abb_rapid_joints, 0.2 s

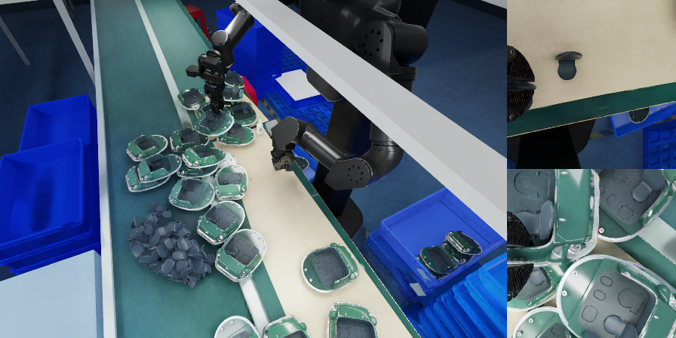R joints -1 -68 28 -117 -143 1 -79, 289 -349 187, -6 -7 -100, -78 -62 9, 16. L joints -18 32 -77 -118 -16 63 -55, 114 -1 87, -31 -33 -89, -95 17 27, 5. Camera 544 676 952, -26 -61 -75, -92 39 0
T_ROB_R: MoveAbsJ [-0.8,-68.4,28.5,-117.4,-143.3,0.6,-78.6], vmax, fine, tool0;
T_ROB_R: g_MoveTo 16.0;
T_ROB_L: MoveAbsJ [-17.6,32.4,-76.6,-117.6,-15.6,62.8,-54.7], vmax, fine, tool0;
T_ROB_L: g_MoveTo 5.4;

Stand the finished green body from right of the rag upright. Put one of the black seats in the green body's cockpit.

T_ROB_R: MoveAbsJ [-0.8,-68.7,28.3,-117.6,-143.4,0.5,-78.3], vmax, fine, tool0;
T_ROB_R: g_MoveTo 0.0;
T_ROB_L: MoveAbsJ [-17.6,32.5,-76.6,-117.8,-15.6,62.7,-54.7], vmax, fine, tool0;
T_ROB_L: g_MoveTo 0.0;
